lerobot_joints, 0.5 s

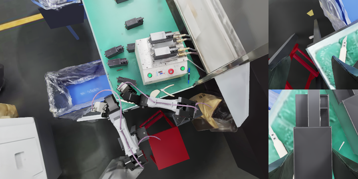R joints 54 114 77 -9 18 18, 330 150 67, 64 34 -69, 48 -88 1, 50. L joints 3 74 59 -56 -23 -51, 252 288 134, 26 41 -87, 85 -52 1, 61. Camera 172 147 1117, 15 -6 -99, -39 -92 0
{"right_j1.pos": 53.7, "right_j2.pos": 114.4, "right_j3.pos": 77.4, "right_j4.pos": -9.3, "right_j5.pos": 18.3, "right_j6.pos": 18.1, "right_grip.pos": 57, "left_j1.pos": 3.4, "left_j2.pos": 74.4, "left_j3.pos": 59.1, "left_j4.pos": -56.4, "left_j5.pos": -23.1, "left_j6.pos": -51.0, "left_grip.pos": 71}

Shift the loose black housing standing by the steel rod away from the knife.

{"right_j1.pos": 53.2, "right_j2.pos": 118.4, "right_j3.pos": 82.4, "right_j4.pos": -9.6, "right_j5.pos": 17.3, "right_j6.pos": 16.9, "right_grip.pos": 7, "left_j1.pos": 4.1, "left_j2.pos": 74.5, "left_j3.pos": 57.7, "left_j4.pos": -56.1, "left_j5.pos": -21.6, "left_j6.pos": -50.7, "left_grip.pos": 71}
